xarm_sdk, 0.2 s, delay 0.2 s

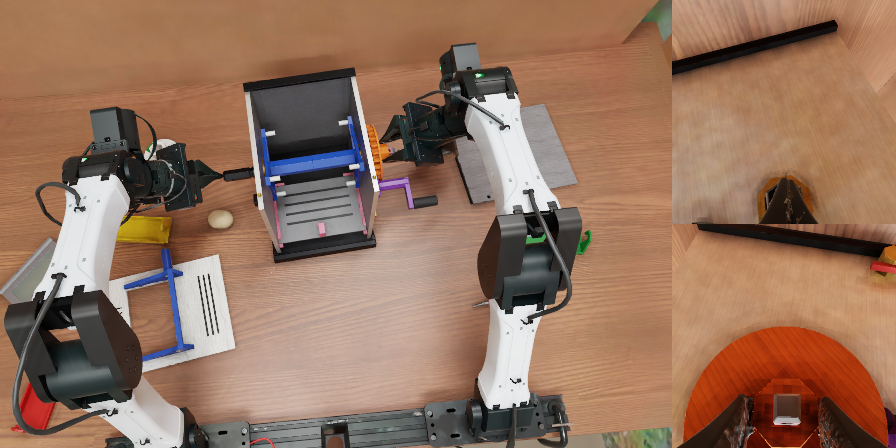R 461 -131 166, 8 66 -75, -98 -9 -19, 28. L 440 175 164, 31 -61 -72, 94 8 34, 0. Camera 54 -9 947, 34 -2 -94, -9 -100 -1
right.set_servo_cartesian([461.2, -131.4, 166.2, -166.1, 39.4, -75.9])
right.set_gripper_position(257)
left.set_servo_cartesian([439.6, 175.2, 164.4, 155.0, 36.9, 79.1])
left.set_gripper_position(0)

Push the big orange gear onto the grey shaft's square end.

right.set_servo_cartesian([457.9, -116.3, 169.2, -166.0, 39.8, -76.0])
right.set_gripper_position(198)
